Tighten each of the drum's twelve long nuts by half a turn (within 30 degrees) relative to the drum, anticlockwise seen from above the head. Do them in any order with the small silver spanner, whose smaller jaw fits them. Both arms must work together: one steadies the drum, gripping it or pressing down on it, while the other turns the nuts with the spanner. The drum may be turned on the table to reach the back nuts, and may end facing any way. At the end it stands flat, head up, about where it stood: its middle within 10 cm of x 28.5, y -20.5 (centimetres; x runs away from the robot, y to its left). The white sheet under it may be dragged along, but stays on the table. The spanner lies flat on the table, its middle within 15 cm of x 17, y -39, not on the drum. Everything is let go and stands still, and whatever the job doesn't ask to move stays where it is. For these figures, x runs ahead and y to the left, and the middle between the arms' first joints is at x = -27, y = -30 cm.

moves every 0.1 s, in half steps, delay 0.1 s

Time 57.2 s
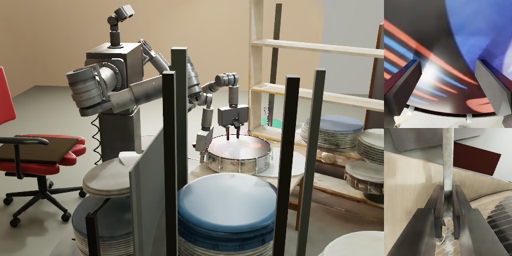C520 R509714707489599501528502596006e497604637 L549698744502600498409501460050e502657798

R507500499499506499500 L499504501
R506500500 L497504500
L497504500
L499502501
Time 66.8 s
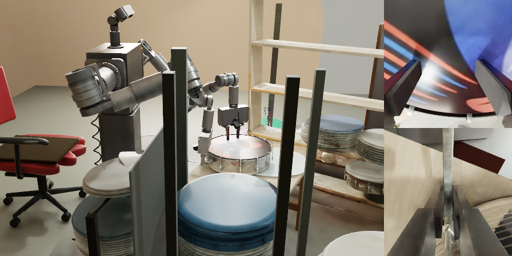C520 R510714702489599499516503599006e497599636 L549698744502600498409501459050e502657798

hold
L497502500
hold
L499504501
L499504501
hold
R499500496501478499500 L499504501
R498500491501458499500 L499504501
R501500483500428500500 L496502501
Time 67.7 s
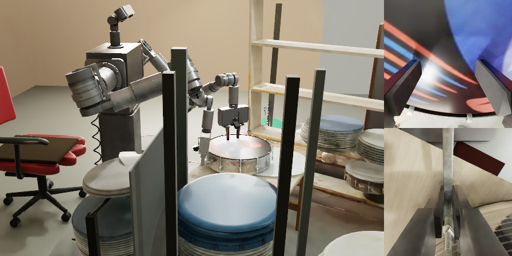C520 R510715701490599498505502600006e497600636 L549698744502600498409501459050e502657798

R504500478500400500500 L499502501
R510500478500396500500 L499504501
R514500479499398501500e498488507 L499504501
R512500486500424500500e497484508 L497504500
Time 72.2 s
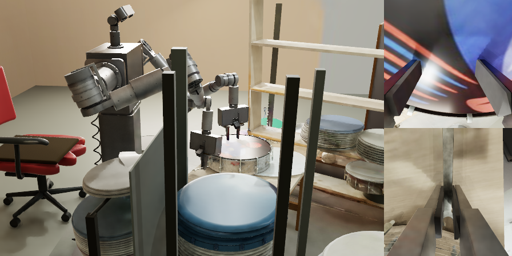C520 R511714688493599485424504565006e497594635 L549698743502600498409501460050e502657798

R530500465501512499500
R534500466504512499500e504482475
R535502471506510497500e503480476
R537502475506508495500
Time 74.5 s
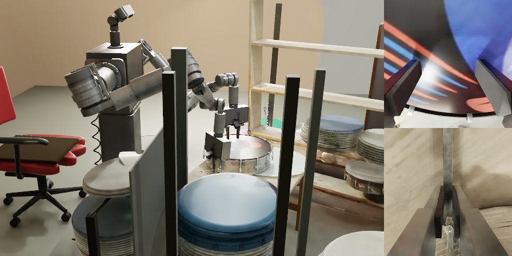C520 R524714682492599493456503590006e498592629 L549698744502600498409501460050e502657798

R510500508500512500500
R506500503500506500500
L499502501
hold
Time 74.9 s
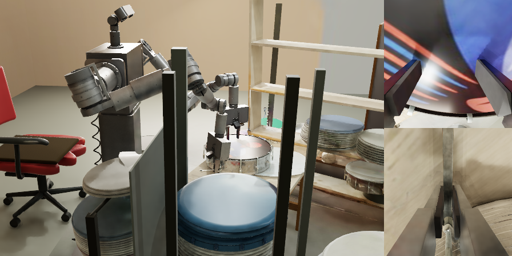C520 R524714683491599494463503593006e498594630 L549698744502600498409501460050e502657798

L499504501
L499504501
L497502500
L497502500
L499504501
R503500497500480500500 L499504501
R502500493500458500500
R508500488500430500500 L499504501
R515500484500404500500 L499504501
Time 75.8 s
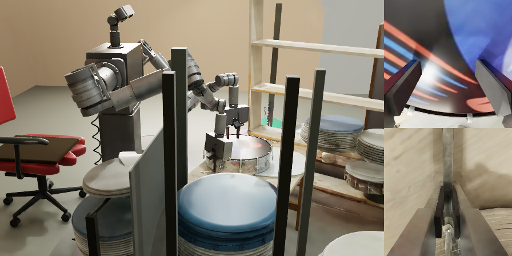C520 R525714681493599491441503581006e498594629 L549698744502600498409501460050e502657798

R518500487501400501500 L497504503
R519500491501400501500e500490497 L497504503
R516500494500426500500e499486501 L499504501
R513498496499450499500
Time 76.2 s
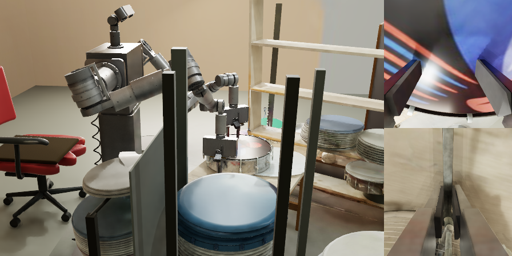C520 R529714679500599490402502520006e499594627 L549698744502600498409501460050e502657798

R506500495500480500500
R500500492500506500500
R495500488500524500500
R489500485500536500500
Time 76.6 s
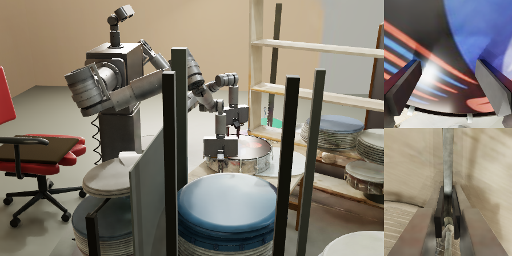C520 R530714678501599490401502510006e499593627 L549698744502600498409501460050e502657798

R484500488500548500500
R478500496500560500500 L499502501
R477498504500564500500e495482512
R478498512500566500500e495484515 L499504501
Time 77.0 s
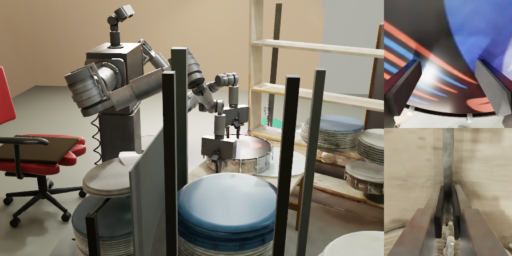C520 R526714676497599490413502550006e499591626 L549698744502600498409501460050e502657798

R486498515499560499500
R492500518500554500500
R499500517500542500500
R502500514500532500500 L497502500
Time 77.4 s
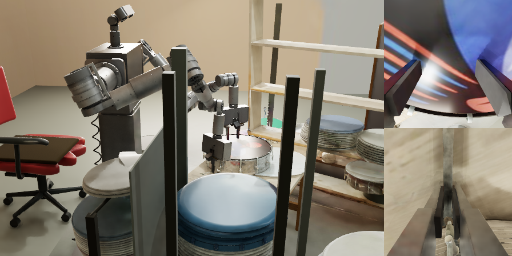C520 R523714680493599493443502582006e498589629 L549698744502600498409501460050e502657798

R504500513500530500500
R506500513500528500500e503516500
R507500510500520500500e503520497
R507502507500514500500 L499504501
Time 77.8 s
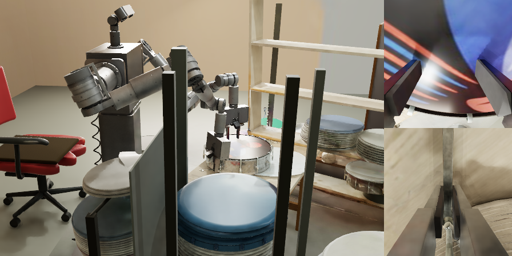C520 R524713683492599494463502593006e498590631 L549698744502600498409501460050e502657798

R506500503500506500500 L499504501
hold
L499502501
hold
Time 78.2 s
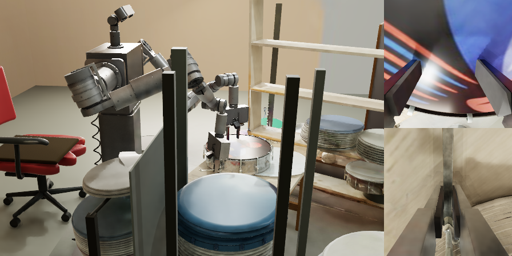C520 R524714683491599494467502594006e498592631 L549698744502600498409501460050e502657798

L499504501
L499504501
L499504501
L499504501
R500500497500478500500 L499504501
R500500492500458500500 L497502503
R506500486500428500500 L497502503
R514500482500400500500 L499504501
R516502485500398500500 L499504501
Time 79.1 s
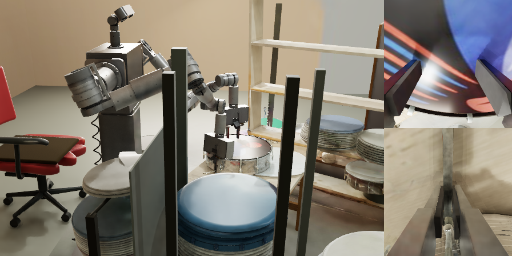C520 R525714681494599491436503577006e498593630 L549698744502600498409501460050e502657798

R520502490500398500500 L499504501
R516500494500422500500 L499504501
R510500496500448500500e499490501
R503500494500480500500e498488504 L499504501
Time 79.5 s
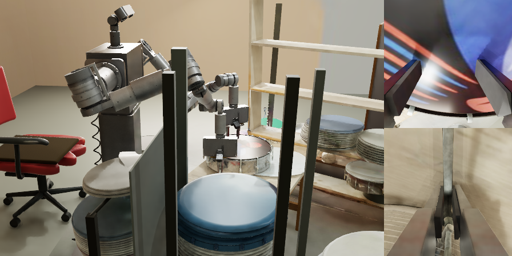C520 R530714679502599490400503509006e499594627 L549698744502600498409501460050e502657798

R502500490500506500500
R495500488500524500500
R489500485499536501500 L497502500
R482500486499548501500
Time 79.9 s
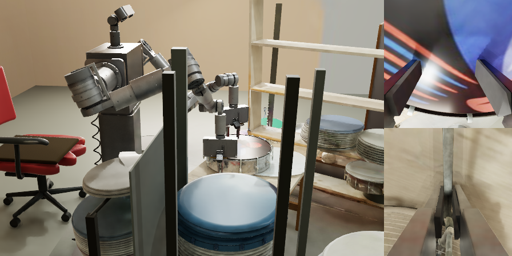C520 R529714677501600490401503517006e499592627 L549698744502600498409501460050e502657798

R476498497500560500500 L499504501
R477498504500564500500 L499504501
R477500510500566500500
R484500515500560500500
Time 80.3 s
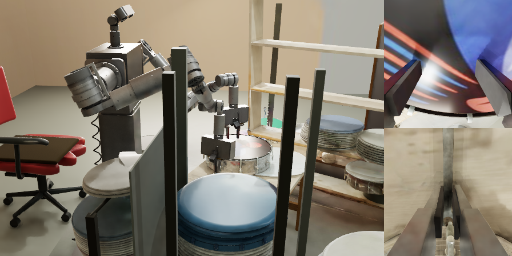C520 R524714677496599491420502561006e498590627 L549698744502600498409501460050e502657798

R492500518500554500500
R498500518500542500500
R499500514499532501500
R504500513500528500500
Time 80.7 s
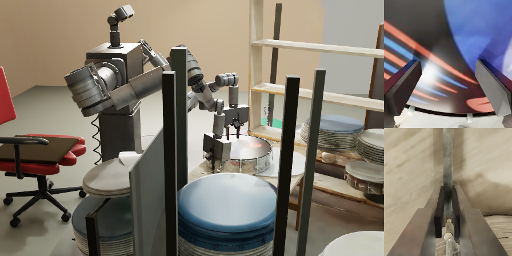C520 R523714681492599493449502586006e498589630 L549698744502600498409501460050e502657798

R506500513499528499500
R507500507499520499500e503518497
R507500507500512500500e505520490
R503502506501508501500
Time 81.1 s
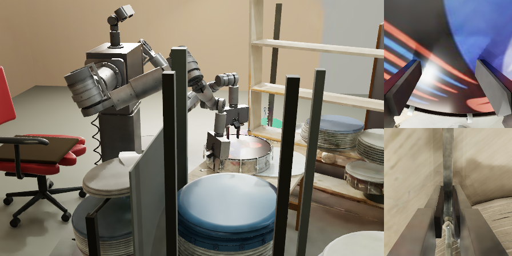C520 R524714683492599494465503593006e498591631 L549698744502600498409501460050e502657798

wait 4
L499502501
hold
hold
R499500496500478500500
R499500490500456500500
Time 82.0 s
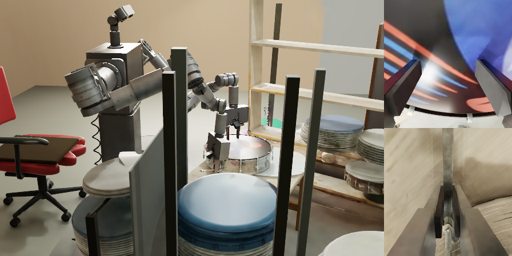C520 R524714683491599493463503593006e498593630 L549698744502600498409501460050e502657798

R506500486500428500500
R512498481501402501500
R516500485500396503500
R519500488500396500500
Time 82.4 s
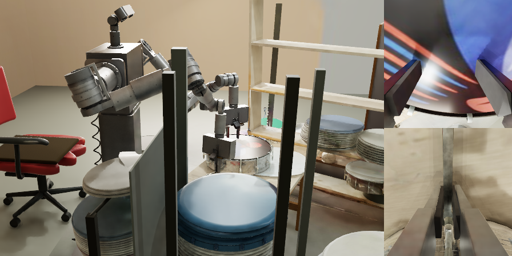C520 R527714680496599490416502554006e499593628 L549698744502600498409501460050e502657798

R513502494500422500500e499490499 L499504501
R512500495500450500500e498488504
R506500489499482499500
R498500483500510500500
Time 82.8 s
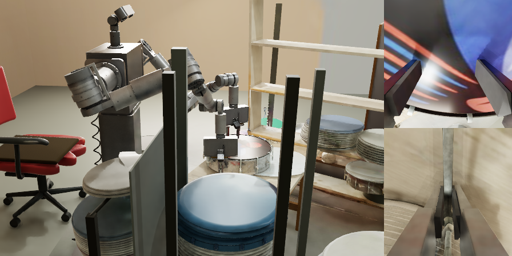C520 R530714679502600490400503505006e499592627 L549698744502600498409501460050e502657798

R497498479497516500500 L499502501
R500498473494516500500 L499502501
R510498475492512500500 L499504501
R521498473489510499500 L497504500
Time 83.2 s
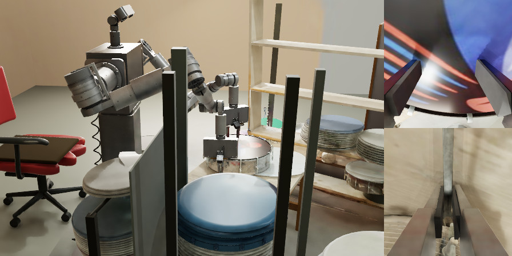C520 R530714674501599487401503515006e499591626 L549698744502600498408501460050e502657798

R535498476494508500500
R545500478497506500500
R549502483500506500500
R554502489506508500500
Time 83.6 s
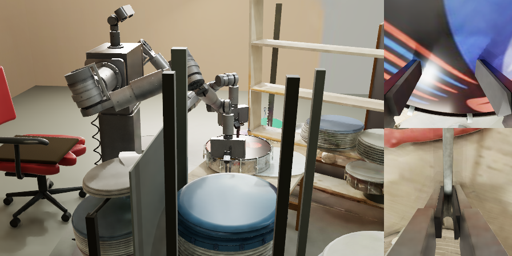C520 R539713669501599483402505521006e499594627 L549698744502600498408501460050e502657798

R548504494508508500500 L499504501
R544504498511508501500 L499504501
R528504501507504502500
R518504502503504500500
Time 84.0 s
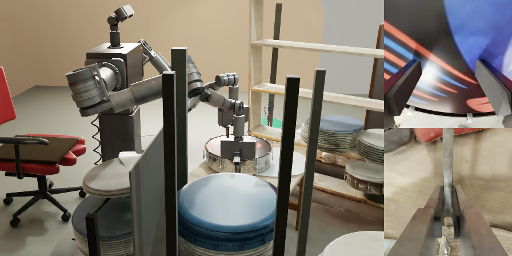C520 R549713667500599489403503526006e499600626 L549698744502600498408501460050e502657798

R508502506
L499502501
L499502501
L499504501
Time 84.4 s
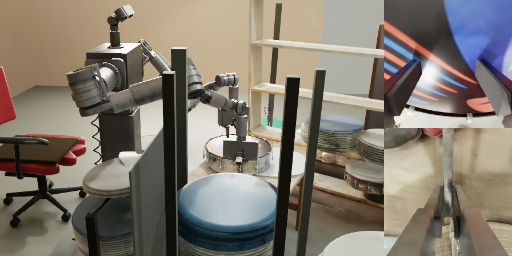C520 R551713668500599490404503527006e499601626 L549698744502600498408501460050e502657798

L499504501
L499504501
L499504501
L499502501
L497502503
L499504501
R497502500 L499504501
R494502500 L497504500
R496500498
R497498497 L499504501
R496500501500508500500
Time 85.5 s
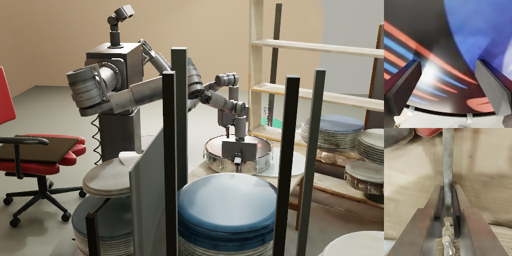C520 R549714668499599490404502527006e499601626 L549698744502600498408501460050e502657798

R495500507500518500500
R495500510500526500500 L497502503
R495500512500530500500 L497502503
R496500514500530500500
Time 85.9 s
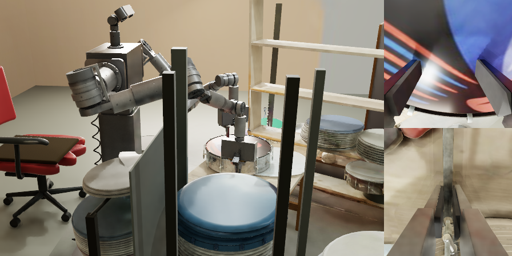C520 R548714670498599490409503542006e499601627 L549698744502600498408501460050e502657798

R496500514500530500500 L499504501
R502500511499520499500 L499504501
R504500510499512499500 L499504501
R503500506 L499504501
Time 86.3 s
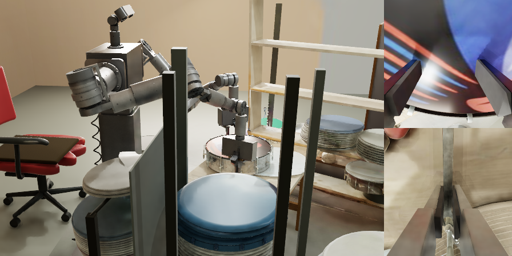C520 R548713672497599490418503558006e498602631 L549698744502600498408501460050e502657798

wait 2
L499504501
L499504501
hold
L499502501
hold
R499500501 L499504501
R498500504 L499504501
R503500500501478501500
R506500495501458501500 L499502501
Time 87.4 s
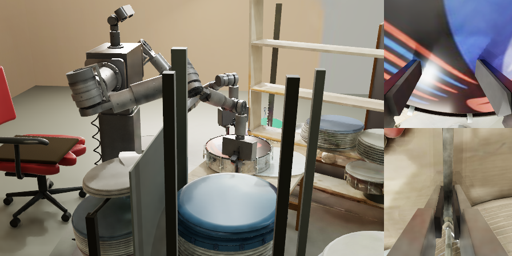C520 R548713673497599490419503559006e498602633 L549698744502600498408501460050e502657798

R515500492500430500500 L497502503
R522500494500404500500 L499504501
R521500500500400500500 L497504500
R521500503500400500500
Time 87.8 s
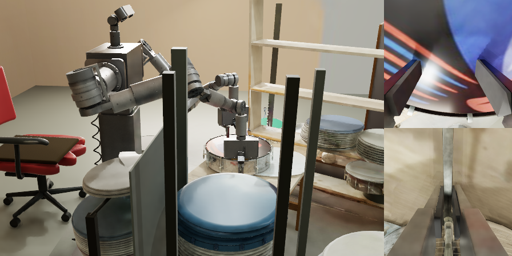C520 R552713671503599489400503498006e498601630 L549698744502600498408501460050e502657798

R517500504501426501500
R510500505501452501500
R507500499500480500500
R503500492500506500500 L499504501
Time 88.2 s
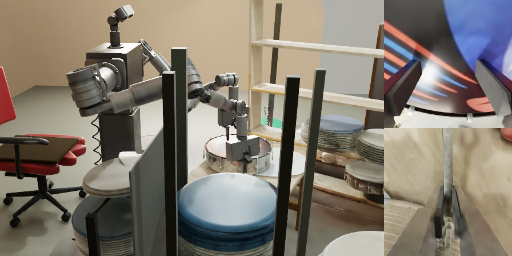C520 R556713672507599493413503450006e499602628 L549698744502600498408501460050e502657798

R501500486500524500500
R500500482500536500500 L499504501
R491500481500548500500
R481500485500560500500
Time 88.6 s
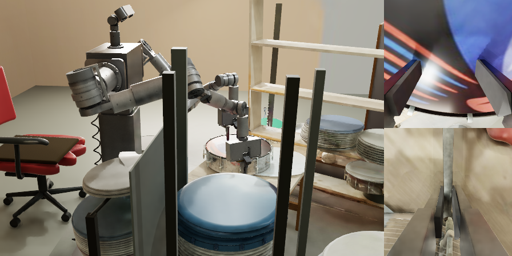C520 R555714670505599492405503470006e499601628 L549698744502600498408501460050e502657798

R476500492500564500500
R475500496500566500500
R477498504499560501500 L499502501
R482498510499554501500
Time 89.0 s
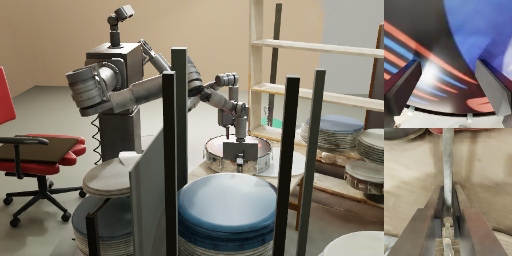C520 R550714668500600490402502520006e499599628 L549698744502600498408501460050e502657798

R489500515499542499500
R494500514499532499500
R496500514500530500500
R498502515500528500500
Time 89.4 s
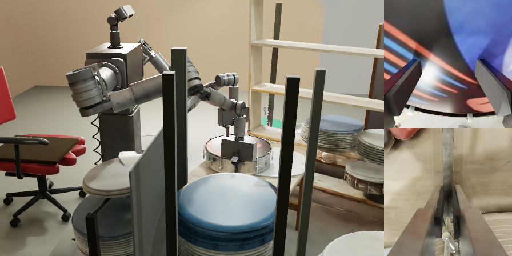C520 R548714671497599490414503550006e498600631 L549698744502600498408501460050e502657798

R499502514500520500500
R502500511500512500500e498512507
R503500506e500508503 L497504500
hold
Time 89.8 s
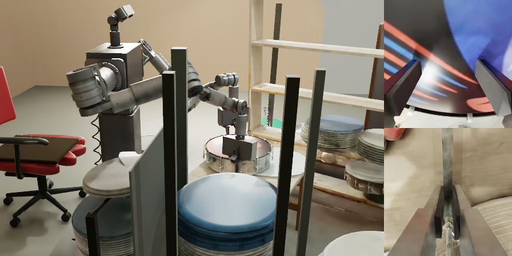C520 R548713673496599490421503561006e498601633 L549698744502600498408501460050e502657798

hold
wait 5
R503500497500478500500 L499504501
R505502493500458500500
R512500492501428501500
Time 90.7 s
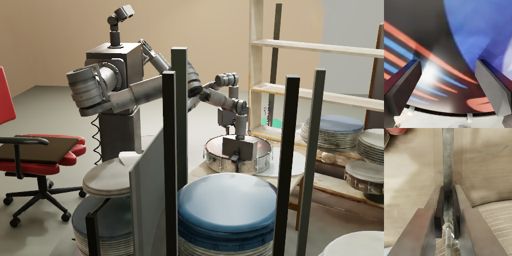C520 R549714672497599489415503552006e498601633 L549698744502600498408501460050e502657798

R520500493501400501500
R523500498500396500500
R523500501500398500500
R517500504500424500500
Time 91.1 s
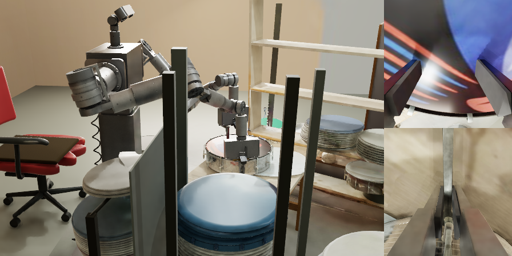C520 R553713671504599490401503490006e498601630 L549698744502600498408501460050e502657798

R511500503500448500500
R506502497501480501500
R503500492501506501500
R501500486500522500500
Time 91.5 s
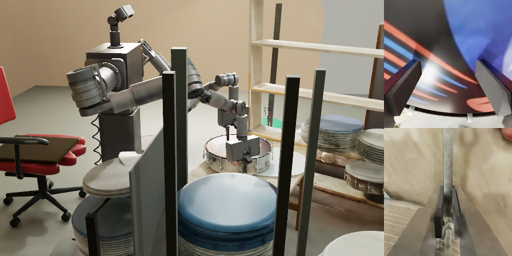C520 R556713672507600493413503451006e499602628 L549698744502600498408501460050e502657798

R498500483500536500500 L499502501
R490500480499550501500
R481502482499560501500 L499504501
R476500492499564499500 L499504501
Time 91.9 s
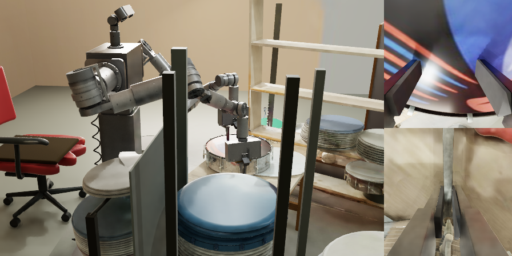C520 R554714669504600491402502483006e499601628 L549698744502600498408501460050e502657798

R473500497499566499500
R477498504500558500500 L497504500
R482498510500552500500 L499502501
R489500512499542501500 L497504503
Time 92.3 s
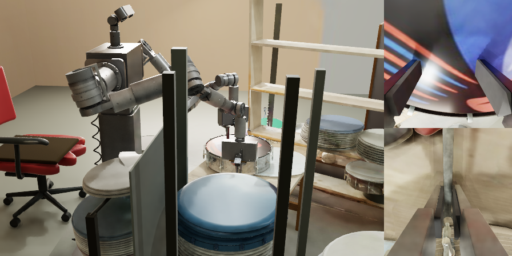C520 R549714669499600490405502531006e499599629 L549698744502600498408501460050e502657798

R495500512499532501500 L497504500
R496502514500528500500
R496500514500528500500e500516503
R499500511500520500500e500518503 L499504501
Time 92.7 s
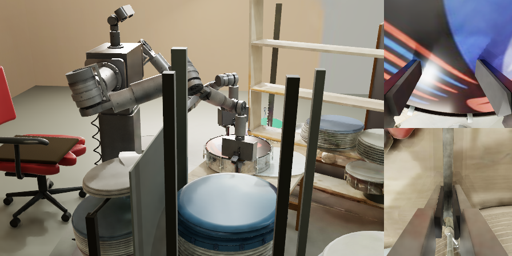C520 R548713671497599490417503555006e498600632 L549698744502600498408501460050e502657798

R502502514503512500500
R501502507 L499504501
hold
L499502501
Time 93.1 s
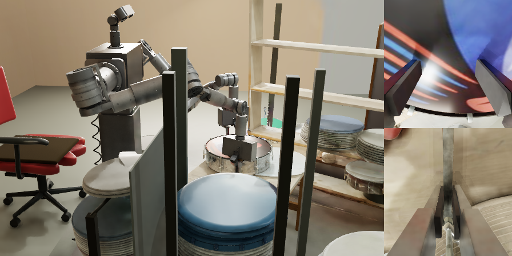C520 R548714673496599491422503562006e498601633 L549698744502600498408501460050e502657798

hold
L499504501
L499504501
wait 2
R502500496500478500500 L499502501
R506500492499456501500 L499502501
R515498492500428500500 L499504501
R520500493500402500500 L497504500
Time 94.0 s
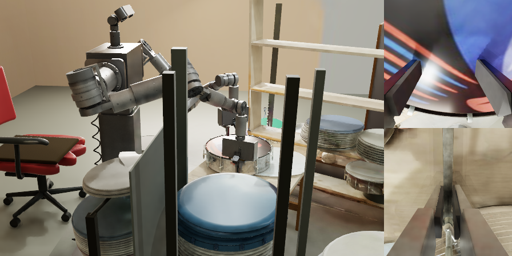C520 R550714672499599490408503540006e498601632 L549698744501600498408501460050e502657798

R523500496500396500500 L497504500
R523500501500398500500 L499502501
R515500502500424500500
R511500503501448501500 L499504501
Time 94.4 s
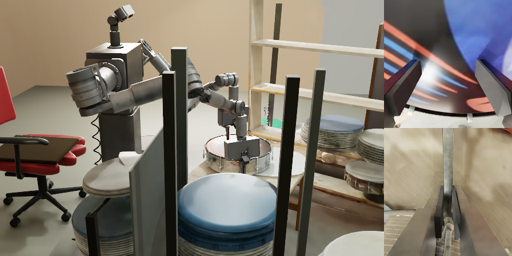C520 R555714672507599491407503465006e499601629 L549698744502600499408501460050e502657798

R509500495501478501500 L499504501
R506500489500506500500
R508500485497512500500 L499504501
R509498481494514497500
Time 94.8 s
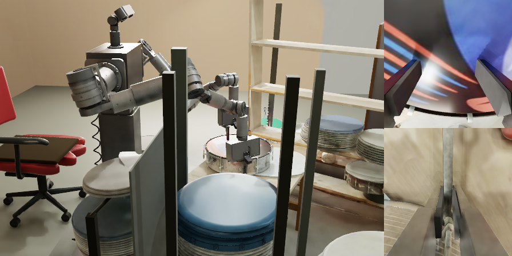C520 R556714671507599493412503453006e499601628 L549698744502600498408501460050e502657798

R503498479492528494500
R494498478492542494500
R492496485493536495500
R489496491492526497500
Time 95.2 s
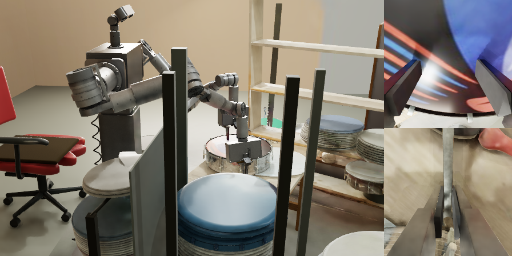C520 R556714667508599486403504476006e498600630 L549698744502600498408501460050e502657798

R493498495496514498500
Re502510493 L499504501
Re502510493 L499502501
L496504501
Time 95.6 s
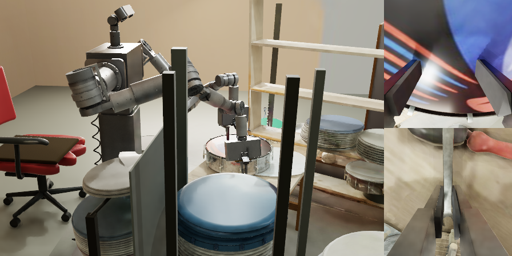C520 R556713666508598482401505485006e498600631 L549698744502600498408501460050e502657798

L499504501
hold
hold
L499502501
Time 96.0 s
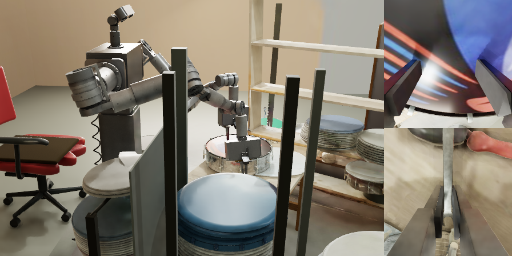C520 R555713666508598483401505485006e498600631 L549698744502600498408501460050e502657798

L496490501
L494480503500498503500
L485476508497488500500
L478474512496480498500
L461484511496474498500
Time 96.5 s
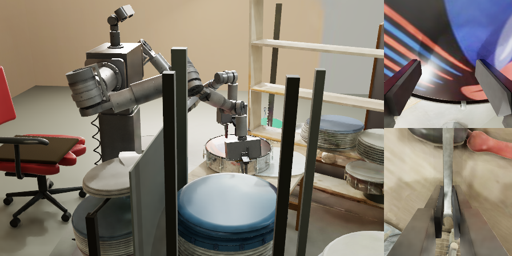C520 R556713666508598483401505485006e498600631 L546695746500600499411500454050e501658798

L448490512494468497500
L436498507493466495500e463546512
L428502498493462495500e460546509
L424504490493462495500
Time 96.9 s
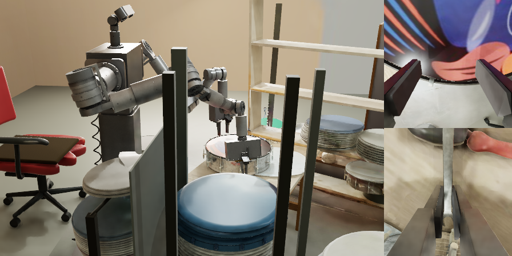C520 R556713666508598483401505485006e498600631 L535692748504600495427499432050e495666798

L420504480493462495500
L420504468495464494500
L424504458495468494500e467526473
L437506457496472496500e480514483
